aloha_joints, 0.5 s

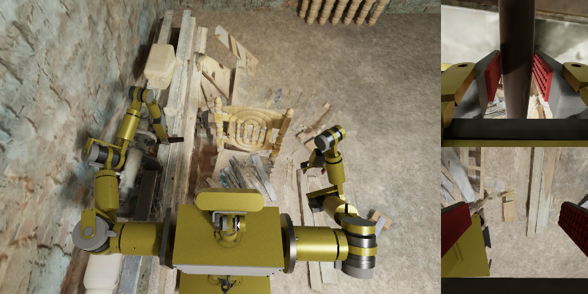R joints -58 84 -109 115 24 -144 -146, 408 -435 290, -2 -3 -100, -2 -100 3, 83. L joints -1 73 145 37 -64 -112 68, 580 337 295, -1 -4 -100, 99 11 -1, 31. Camera -151 12 1445, 52 2 -86, 3 -100 -1
[-0.025, 1.276, 2.529, 0.649, -1.116, -1.946, 1.182, 0.38, -1.008, 1.462, -1.900, 2.011, 0.420, -2.508, -2.556, 1.00]

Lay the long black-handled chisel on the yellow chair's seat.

[-0.169, 1.401, 2.507, 0.546, -1.136, -2.031, 1.180, 0.12, -0.858, 1.613, -2.058, 2.072, 0.581, -2.631, -2.390, 1.00]
